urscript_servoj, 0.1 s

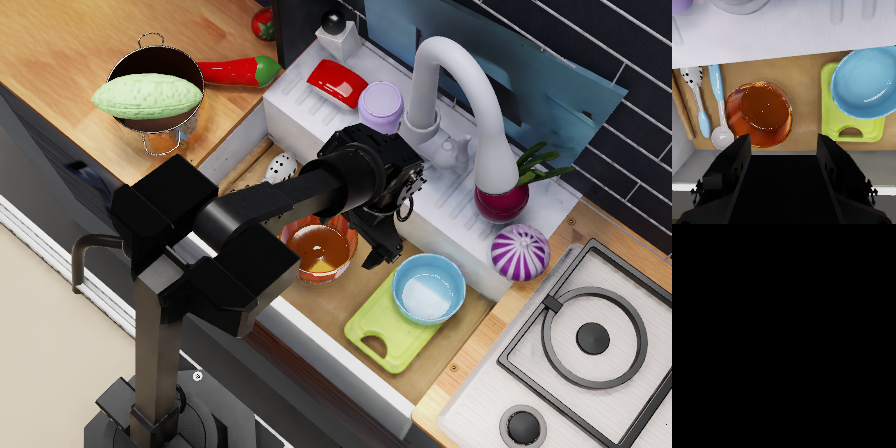R joints -2 13 30 8 55 -2, 265 9 26, -18 13 -98, -12 -99 -11, 55. Camera 23 -169 861, 27 22 -94, 64 -77 0
servoj([-0.0369, 0.2220, 0.5260, 0.1432, 0.9527, -0.0379])
rq_move(3)

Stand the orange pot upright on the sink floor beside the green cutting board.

halt
